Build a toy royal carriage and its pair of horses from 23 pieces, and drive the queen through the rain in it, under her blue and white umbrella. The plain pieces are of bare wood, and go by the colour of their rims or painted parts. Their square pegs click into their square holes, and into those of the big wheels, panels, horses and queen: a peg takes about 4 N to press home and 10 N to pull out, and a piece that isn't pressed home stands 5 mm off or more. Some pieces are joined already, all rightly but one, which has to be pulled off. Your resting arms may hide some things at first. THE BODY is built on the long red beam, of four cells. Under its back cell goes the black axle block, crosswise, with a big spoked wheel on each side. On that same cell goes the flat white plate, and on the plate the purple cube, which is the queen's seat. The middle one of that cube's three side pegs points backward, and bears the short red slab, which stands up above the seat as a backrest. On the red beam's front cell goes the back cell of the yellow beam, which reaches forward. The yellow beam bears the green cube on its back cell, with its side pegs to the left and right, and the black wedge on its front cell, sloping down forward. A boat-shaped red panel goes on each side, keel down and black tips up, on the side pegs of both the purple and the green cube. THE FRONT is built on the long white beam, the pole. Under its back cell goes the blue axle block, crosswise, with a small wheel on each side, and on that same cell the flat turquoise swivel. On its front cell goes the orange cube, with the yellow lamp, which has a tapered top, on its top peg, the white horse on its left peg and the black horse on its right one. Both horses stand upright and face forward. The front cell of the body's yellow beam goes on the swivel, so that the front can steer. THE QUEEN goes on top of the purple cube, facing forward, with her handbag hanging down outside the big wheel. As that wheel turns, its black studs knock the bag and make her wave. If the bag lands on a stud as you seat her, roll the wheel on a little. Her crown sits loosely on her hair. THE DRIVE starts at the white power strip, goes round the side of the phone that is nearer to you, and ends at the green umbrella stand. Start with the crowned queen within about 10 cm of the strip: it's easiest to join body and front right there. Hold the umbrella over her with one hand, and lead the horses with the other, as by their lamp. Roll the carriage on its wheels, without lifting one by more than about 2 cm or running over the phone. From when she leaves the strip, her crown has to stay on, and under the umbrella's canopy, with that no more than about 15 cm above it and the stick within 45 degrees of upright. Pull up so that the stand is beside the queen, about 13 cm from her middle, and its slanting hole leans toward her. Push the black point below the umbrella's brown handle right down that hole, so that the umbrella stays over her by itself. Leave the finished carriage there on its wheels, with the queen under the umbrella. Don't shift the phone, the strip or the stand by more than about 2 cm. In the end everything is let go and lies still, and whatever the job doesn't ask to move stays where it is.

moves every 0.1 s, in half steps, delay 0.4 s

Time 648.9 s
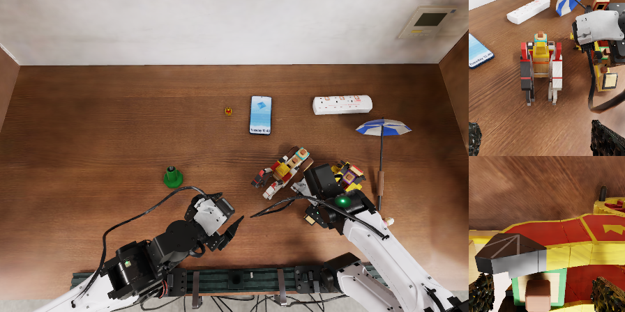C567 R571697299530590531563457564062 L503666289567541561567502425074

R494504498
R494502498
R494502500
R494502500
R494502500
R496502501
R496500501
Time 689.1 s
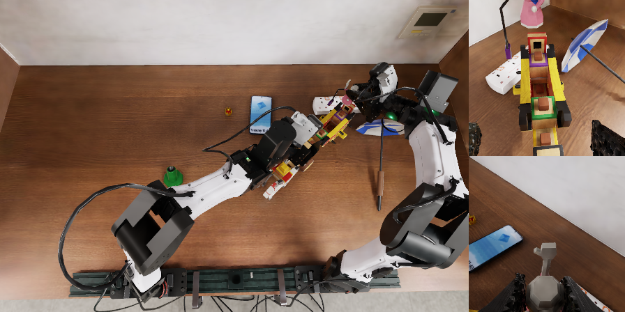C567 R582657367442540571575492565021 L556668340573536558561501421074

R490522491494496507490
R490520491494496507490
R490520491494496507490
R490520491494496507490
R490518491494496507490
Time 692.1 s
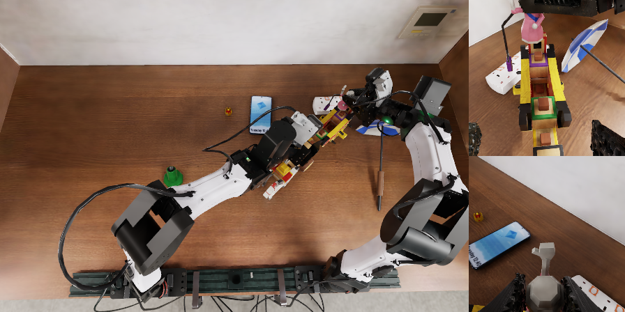C567 R580661366439540569574496567021 L556668340573536558561501421074

R509526498
R511530497
R513524498501502498490
R511516499
R509514498
R511516499
R511516499
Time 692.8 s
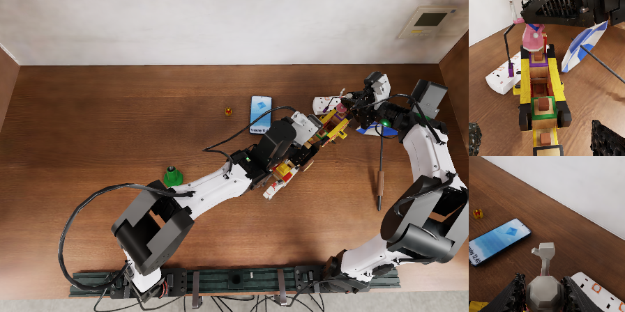C567 R581664366439540569574497567021 L556668340573536558561501421074

R513516500
R511514499
R509510498
R507506498
R507502498
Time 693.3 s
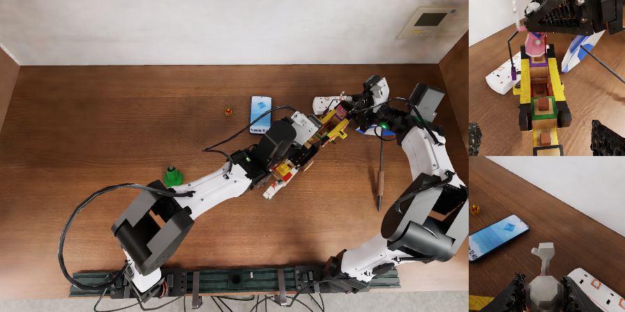C567 R581667366439540569574496567021 L556668340573536558561501421074

R506502500
R506502500
R504502499
hold
hold
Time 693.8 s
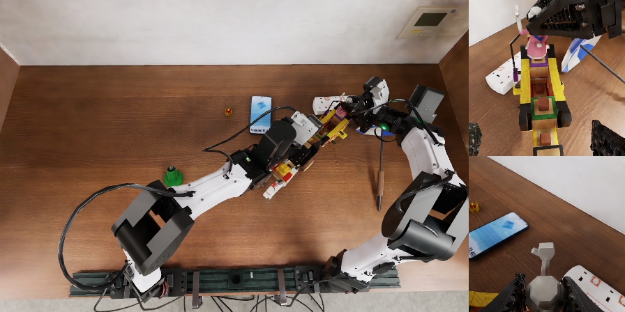C567 R582668366440540569574496567021 L556668340573536558561501421074

hold
hold
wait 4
R505500504501502498490
R508498507502504494490
R508498507502504494490
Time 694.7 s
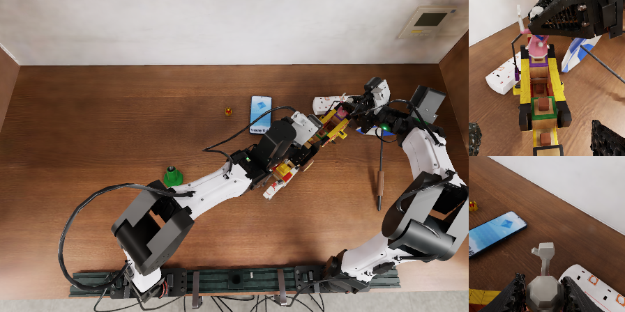C567 R583668366440540569574495567021 L556668340573536558561501421074

R508498507501504496490
R507498506501504496490
R507500506
R507500504
R505502504
R505502504
R505502504
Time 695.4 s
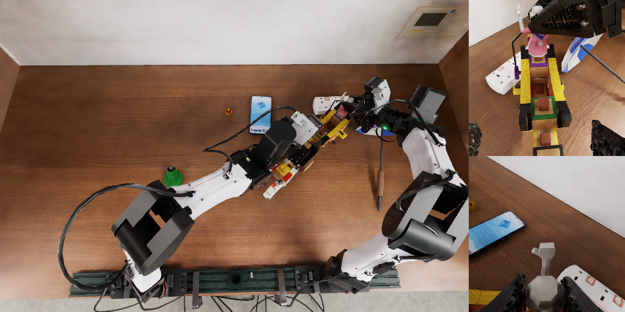C567 R583668367440539570574494567021 L556668340573536558561501421074

R505502504
R505502504
R505502504
hold
hold
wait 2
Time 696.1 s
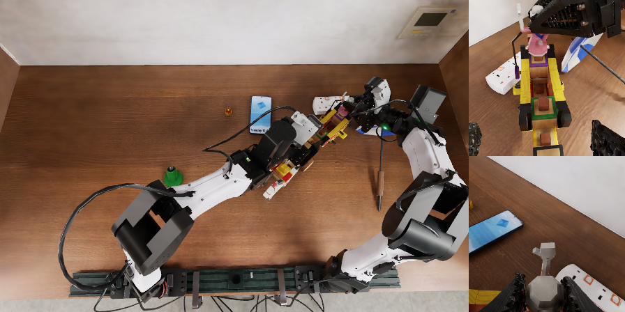C567 R584668367441540570575493566021 L556668340573536558561501421074

R498498499
R496500499499498502490
R496500499
R496498499
R496498499
R496496499
R496496499
R496496499
R496496499
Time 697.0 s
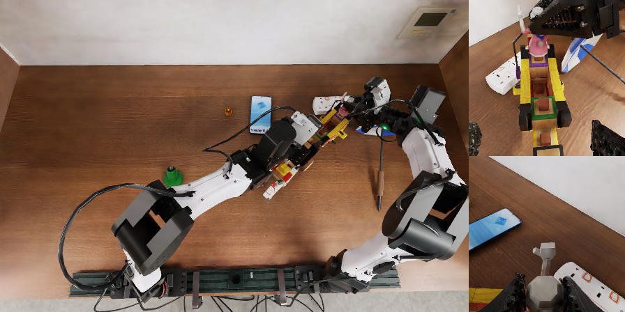C567 R584669367442541571575493566021 L556668340573536558561501421074

R494496498
R496496499
R496496499
R496496499
R496496499
R496496499
R496496499
R496496499
R498496499
R498496499
R499502502
R501508502498500499490
R501514502
R501510502498500499490
R501508502
R501508502498502499490
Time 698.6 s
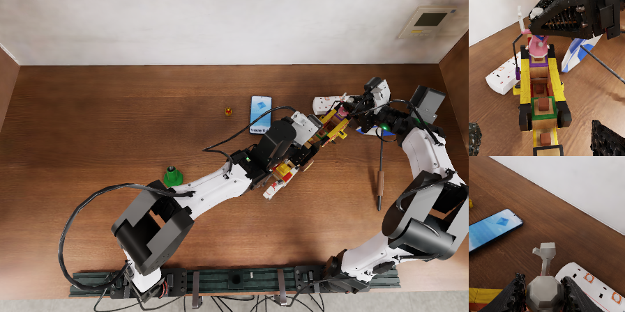C567 R584670367441541570575494566021 L556668340573536558561501421074

R501512502
R503514503
R501514502
R501510502
R501508502
R501508502
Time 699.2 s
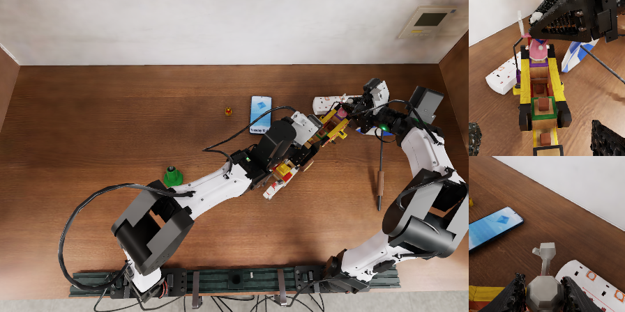C567 R584671367441541570575495566021 L556668340573536558561501421074

R501508502
R501508502
R502508501
R500508500
R501508498
R502508499
R501508498
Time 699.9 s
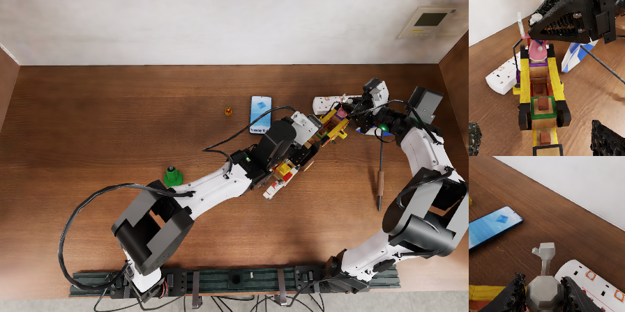C567 R584671367441541570575495566021 L556668340573536558561501421074

R501508498
R501508498
R501514498493502502490
R501520498491502503490
R502528499486504506490
R503536497483506508490
R502534494484506506490
R502540492482506505490
R505546491480506504490
R505552491478508504490
R505552491479508502490
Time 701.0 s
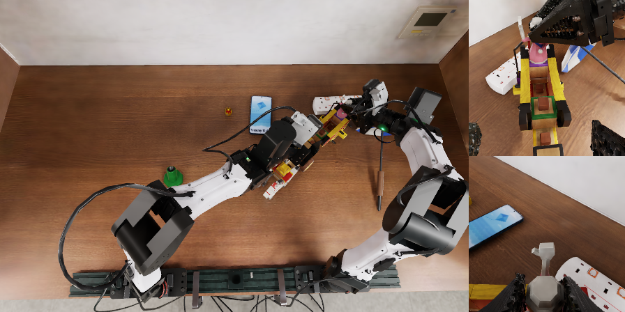C567 R584673367441542569575497566021 L556668340573536558561501421074

R504550493480506503490
R505550491480506503490
R505550491480506503490
R504538495485506502490
R502528499489504501490
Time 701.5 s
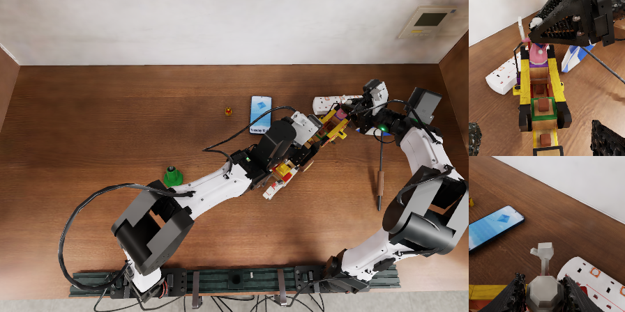C567 R584673367441541569576499566021 L556668340573536558561501421074

R502520499494502500490
R502512501496502501490
R504512501
R502514501
R504514501
R504514501
R504514501
R502514501
R502514501
R504514501
R504514501
R504514501
R504514501
R504514501
R504512501
R502506501498502499533
R500500500500500500533
R500496500500500500519
R497488497
R497488497
R497488497
R497486497
R497486497
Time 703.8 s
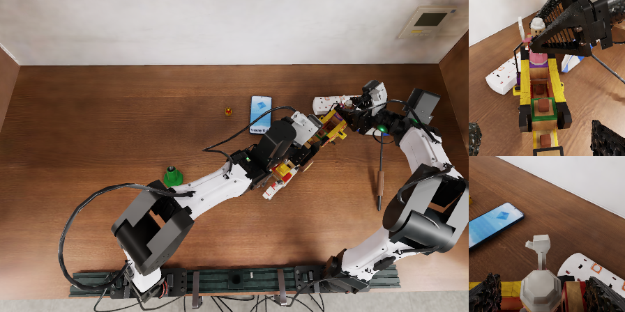C567 R584675367441543569576501565053 L556668340573536558561501421074

R497486497
R497486497
R497486497
R497488497
R497488497
R496488499
R499488498
R511472484504500501500 L480478496494496500500
R524454469506502502500 L461456493487490500500
R523422480506502500500 L440438497482482497500
R518394495507500496500 L432406503485476487500
R509382513513496491500 L439408509488474484500
R488386534510498488500 L441426510486474485500
R466406544499498489500 L439446507483472489500
R454422551490500491500 L438452505483472489500
R444452554482502490500 L438446505483470487500
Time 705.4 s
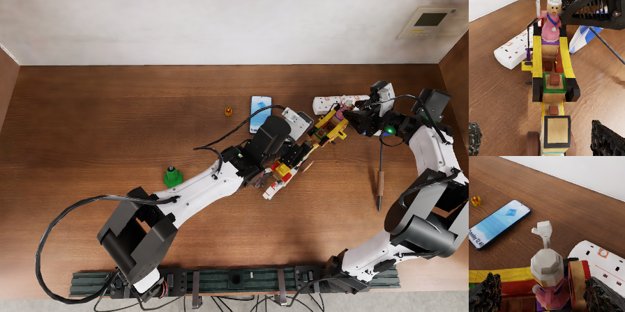C567 R587670364441546566578511562053 L547666339567548557567495426074

R440482553476508491500 L436444504485470487500
R439492553474510490500 L436446504485470487500
R436496548476512489500 L435450502487470488500
R436498546479512487500 L435452500487468488500
R436504541479512487500 L436456498487468488500
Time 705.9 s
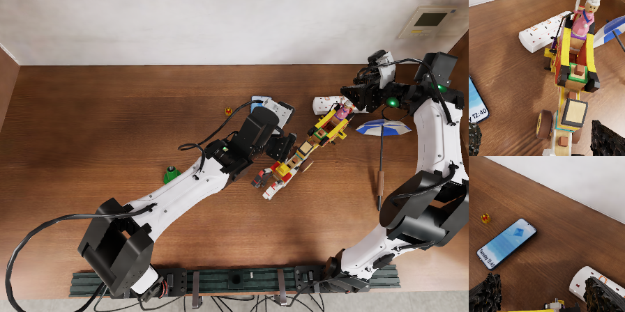C567 R578655371441553561577512563053 L536663340558556559577483439074

R434510539481514486500 L437456496487468488500
R433514535484514485500 L435458493486466490500
R433514530484514485500 L437458494488468490500
R431516528486516483500 L438458492491466489500
R432518526490516485500 L434462491491466489500
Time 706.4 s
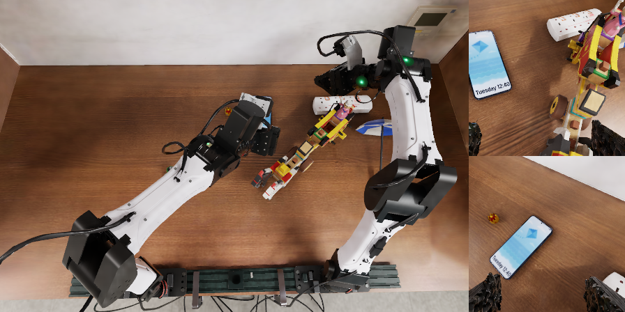C567 R562657378447567551579519558053 L524661340549564559586474457074

R433520522490516485500 L434464489490466491500
R434522518490516485500 L433466486488466490500
R434526518492516483500 L436468485490466491500
R434526518494516484500 L438466484492466491500
R433528514498514485500 L437468481492464491500
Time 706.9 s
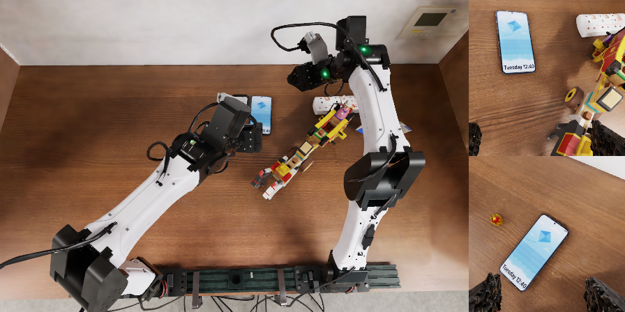C567 R545662382456578544584518552053 L512660338539571559592468478074

R434530512500514485500 L435470481492464491500
R436530512500514485500 L435470481492464491500
R436538512500514485500 L438472477494464492500
R436542510502514486500 L438474476493464494500
R439540507504514487500 L439476474493464494500
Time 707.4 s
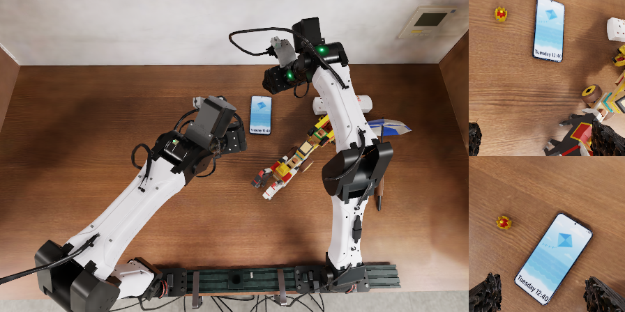C567 R529670383466585540588514546053 L500660334529578556594465500074

R441540508508514488500 L437478473493462494500
R444552504505514489500 L438480471495462494500
R451566498501512488500 L440480470495464496500
R458582494500512487500 L437486467493462496500
R465584492499510489500 L439492467493462496500
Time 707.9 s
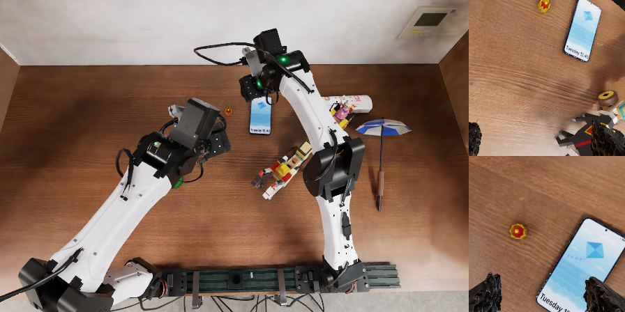C567 R514679382474588540591508542053 L489660330519583552591465523074

R473576492498508491500 L445492469495464496500
R483554495500506492500 L458494473498474499500
R490546497500506494500 L462504474498476501500
R495540496502504494500 L462514472496478501500
R495540496 L461522470495478503500
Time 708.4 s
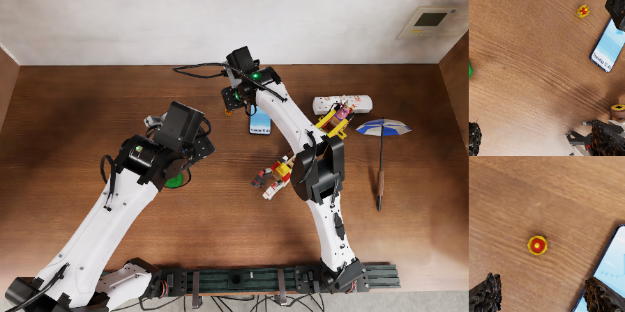C567 R503690381480588543593503538053 L478659324510587548583466545074

R495536494 L465522471495480503500
R493524496 L468518474495484503500
R494516498 L473514479497488503500
R496518501 L478510483497492503500
R494516507 L484508485498494506500
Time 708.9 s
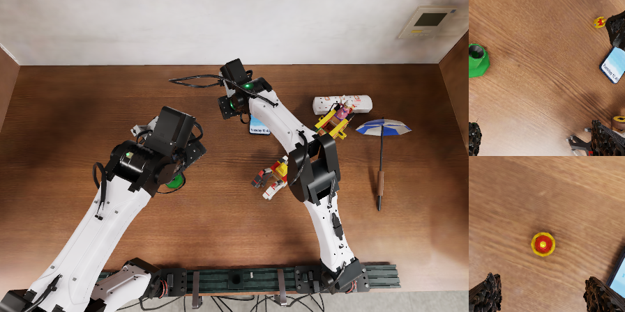C567 R501699380483589543593501536053 L473660321506588547576466555074

R493522508 L486508485498494506500
R493526510 L486508485498496506500
R493518510 L484508485498496506500
R493506510 L484508485498496506500
R492494512506502500500 L486508485499496504500
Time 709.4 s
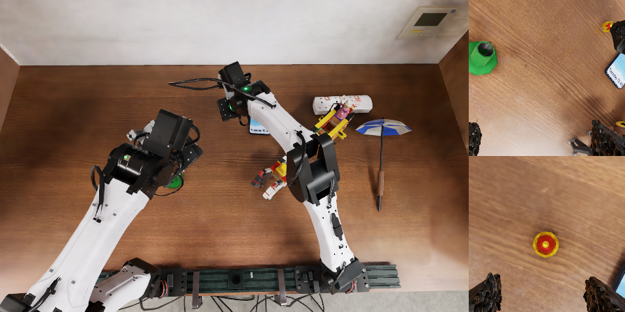C567 R501701379483589543593501536053 L471661320504589546573466559074

R492492512506502500500 L486508485499496504500
R492492512506502500500 L486508483499496504500
R492492512506500500500 L487506486
R492492512506500500500 L487506486
R493492510506500500500 L486506485499496504500
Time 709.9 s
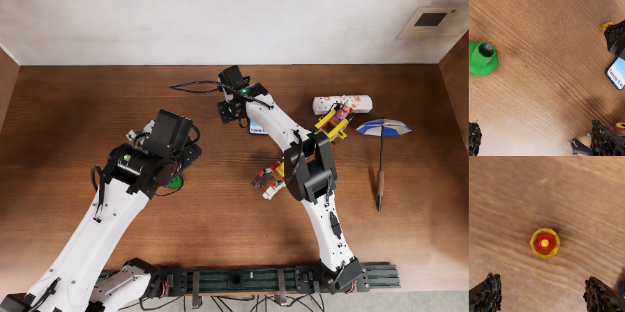C567 R501705379484590541594501535053 L471661320504589546573466560074

R492492512506500500500 L487506486499496504500
R493492510506500500500 L487506486
R493492510506500500500 L487506486
R493492510506500500500 L487506486
R493492508 L487506486
R493494508 L487506486
R494494507 L489504488
R494496505 L492504493
R494496505 L495502496
R496496505 L497502497
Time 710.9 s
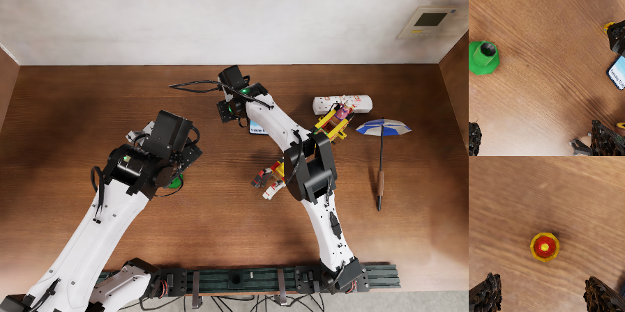C567 R500705380484589542594501535053 L470661319503589546572466560074

R496496505 L497502497
R494496505 L497502497
R496496505 L497502497
R496496505 L497502497
R496496505 L497502497
R496496505
R494496505
R494496505
R496496505
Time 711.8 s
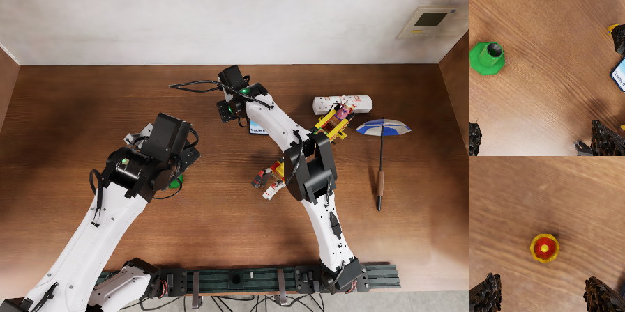C567 R500704380484589542594501535053 L469661318502589546572467561074

R494510513
R492522519506500500500
R491526522506500500500
R494528519506500500500
R497524516
R499522512
R502526509
R503522509
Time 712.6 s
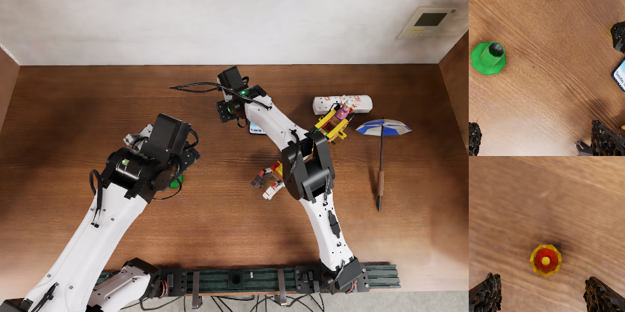C567 R499707382483588544594501535053 L469662318501589546572467561074

R500518513504500499500
R499512516506500500500
R502512513
R507518506
R507516506
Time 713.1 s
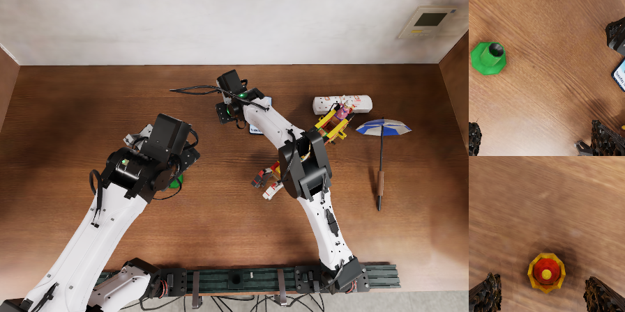C567 R498711384482588545594501535053 L469662318501589546572467561074

R505508506
R504504507
R504504507
R504504507
R504504507
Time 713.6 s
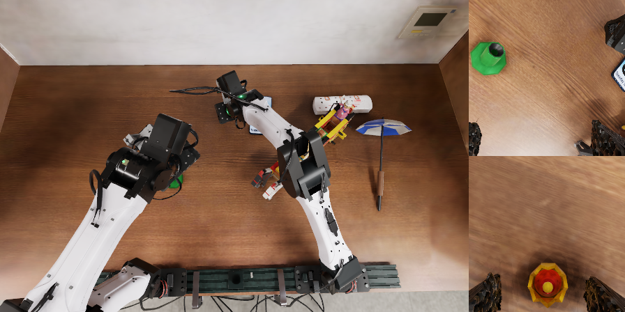C567 R498712385482587546594501535053 L469662318501589546572467561074

R504504507
R504504507
R504504507
R504504507
R506504508
R504502507
R501500504
R500496506
R500496506
R501496504
R501496504
R501496504
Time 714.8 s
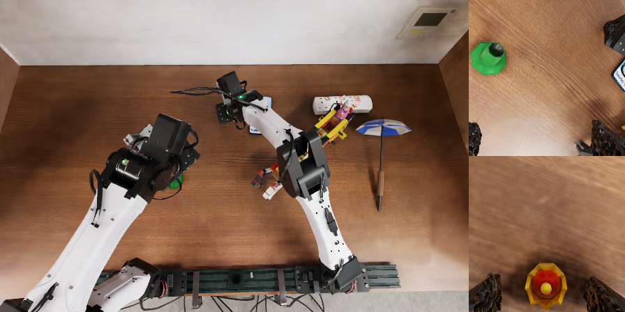C567 R498713385482587546594501535053 L469662318501589546572467561074

R501496504
R501496504
R501496504
R499496504
R499498504
R499498504
R499496504
R499498504
R499498504
R499496504
R499498504
R499496504
R499498504
R499498504
R497496503
R497496503
R499496504
R499496504
R499496504
R497496503
R496496505
R496496505
R499496504
R499496502
R499496502
R499496502
R499496502
R498496501
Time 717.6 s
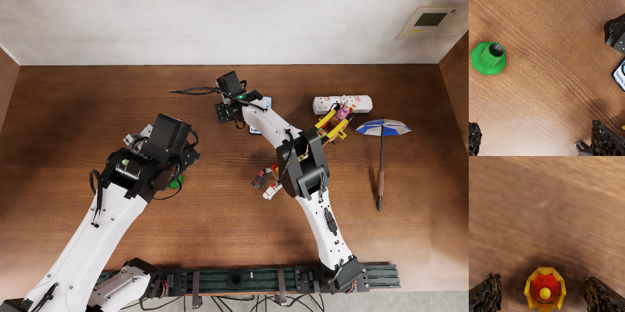C567 R498713385482587547594500535053 L469662318501589546572468561074

R498496501
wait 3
R502500499500498500495
R501500498500498500495
R501500498500498500495
R499500498500500500495
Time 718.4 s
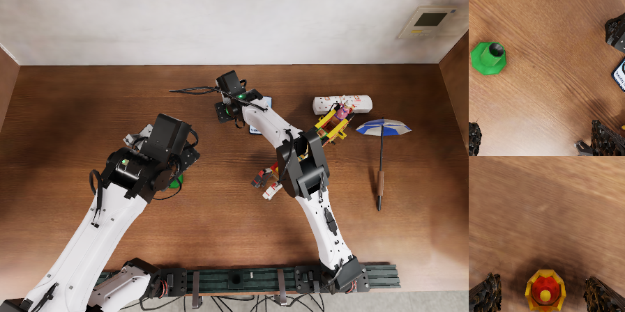C567 R498713386482586547594500535053 L469662318501589546572468561074

R501502498500500500495
R501500498500500500495
R501500498500500500495
R501500498500500500495
R501500498500500500495
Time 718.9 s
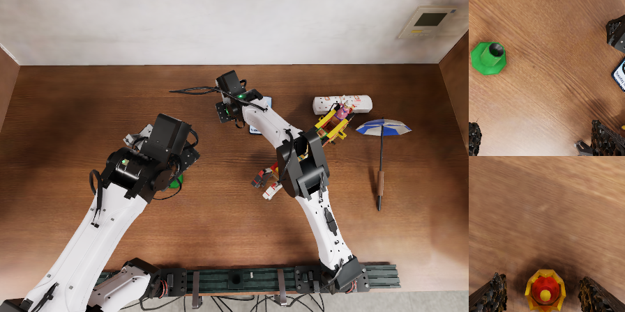C567 R498713386482586547593500536045 L469662318501589546572468561074

R501500498500500500495
R501502498500500500495
R501500498500500500495
R502502499500500500495
R502502499500500500495
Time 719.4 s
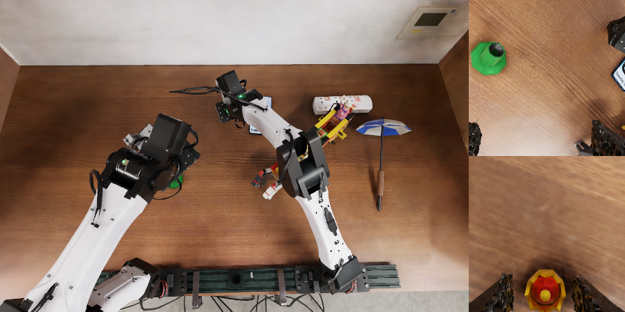C567 R498713386482586547593500536036 L469662318501589546572468561074

R501502498500500500495
R501502498500500500495
R501502498500500500495
R502502499500500500495
R501502496498500499495
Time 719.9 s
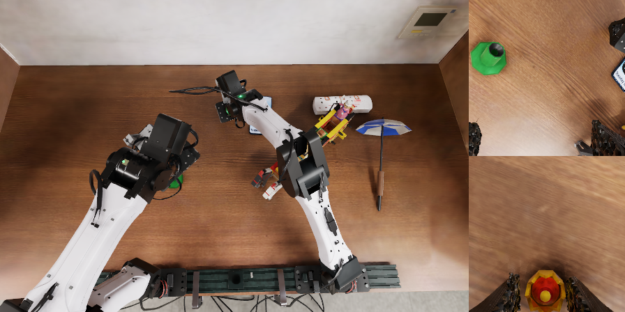C567 R498713386482586547593500536028 L469662318501589546572468561074

R501502496498500499495
R501502498499500502495
R502502499499500502508
R501502496
R500504494
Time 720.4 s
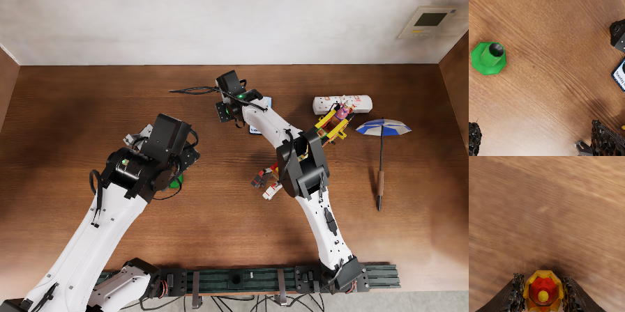C567 R498713386482586547593500536023 L469662318501589546572468561074

R500504494
R500504494
R500504494
R502504494
R502504494
R500504494
R500504494
R500504494
R500504494
R500504494
R502478494
R502450494501500502500
R526414504
R550380515503502503500
R576352531509504505500
R557358540518504510500
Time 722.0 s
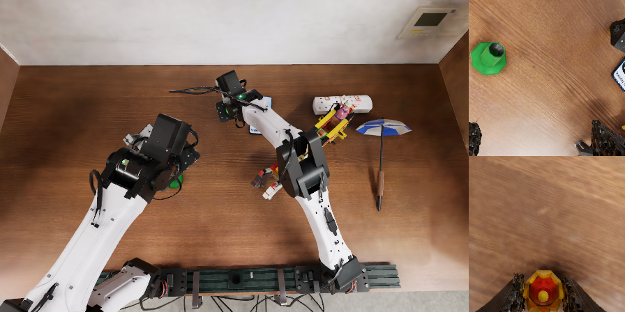C567 R498713386482586547593500536023 L469662318501589546572468561074

R562352537520502510500
R573360522515500506500
R588362513513500506500
R602356515514502508500
R571378513516500509500
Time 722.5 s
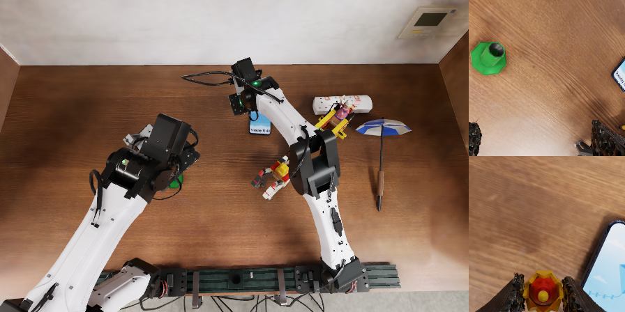C567 R511703387487589544595498532023 L469662318501589546572468561074

R569382508517500507500
R563396498513498506500
R566402488509498505500
R574400489511500505500
R550416492511498505500
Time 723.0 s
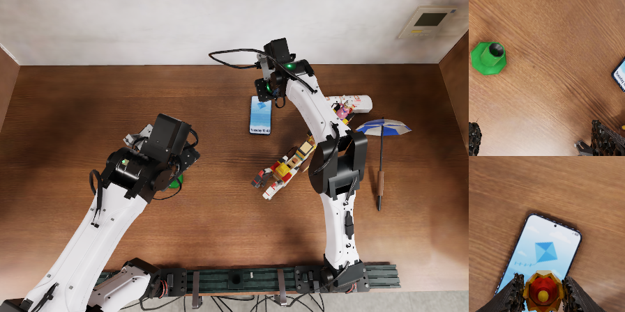C567 R530688389488588545596498528023 L469662318501589546572468561074

R546418486512498503500
R552424480510498503500
R562420473509498505500
R552432478507500504500
R554434474508500502500
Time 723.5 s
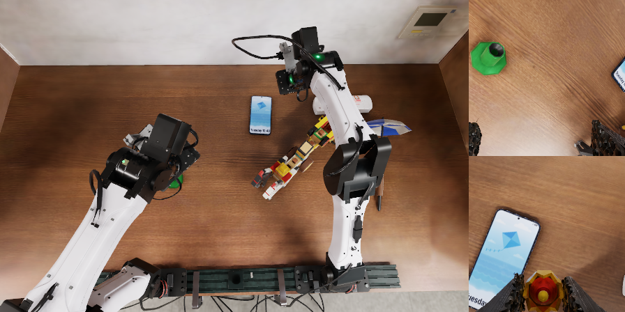C567 R543678388489588547597499526023 L469662318501589546572468561074

R553438468508500502500
R561434462507498504500
R548436470507500504500
R549438467508500502500
R549442460508498502500
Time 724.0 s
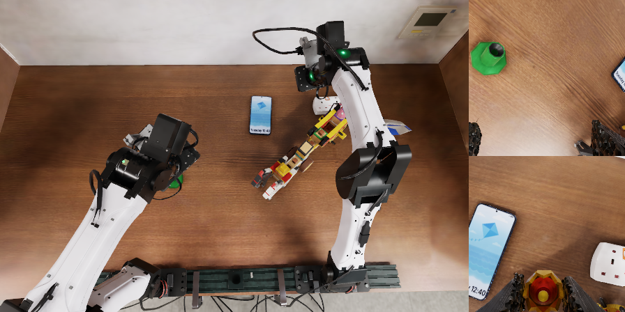C567 R555671385490587548597498524023 L469662318501589546572468561074

R558440452508498502500
R546442464508500502500
R545446459508500502500
R543454454508498502500
R544454450506498502500
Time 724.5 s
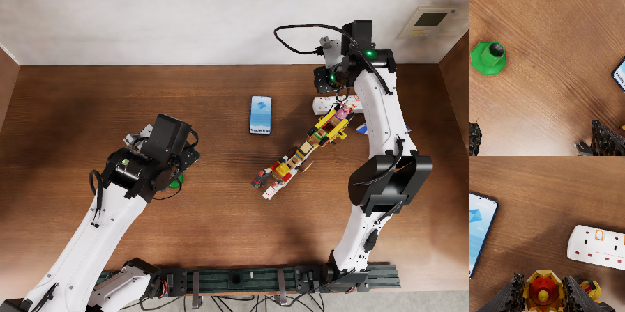C567 R567666380490587549598498522023 L469662318501589546572468561074

R541452460508500502500
R529460465508498502500
R518472466508496502500
R516476467506498502500
R514472473508498502500
